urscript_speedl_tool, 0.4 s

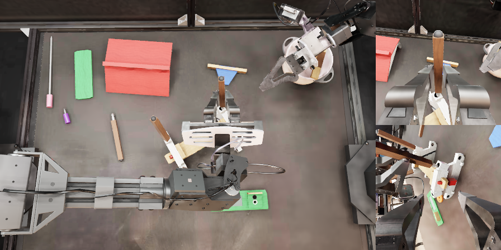R 162 578 213, -77 47 -43, 30 86 42, 46. L 65 557 178, 6 48 88, 99 -12 0, 11. Camera 705, -1 98 20, 100 1 0

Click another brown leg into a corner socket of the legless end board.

speedl(in_tool([0.000, 0.000, 0.000, 0.00, 0.00, 0.00]), a=5) # right
rq_move(57) # right
speedl(in_tool([-0.022, 0.000, 0.004, 0.00, 0.00, 0.00]), a=5) # left
rq_move(255) # left
